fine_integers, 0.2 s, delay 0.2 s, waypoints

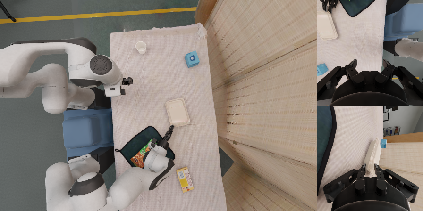R 594 -28 48, 53 77 -36, 20 30 93, 27. L 322 253 296, -4 1 -100, -100 1 4, 85. Camera 508 61 1140, 1 7 -100, 100 -9 1
59418,-2780,4817,6973,22386,15341,2742,32178,25285,29647,21926,-22178,-523,8495

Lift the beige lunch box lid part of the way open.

59468,-2812,4778,7130,22261,15403,8,32178,25284,29646,21926,-22179,-523,8494
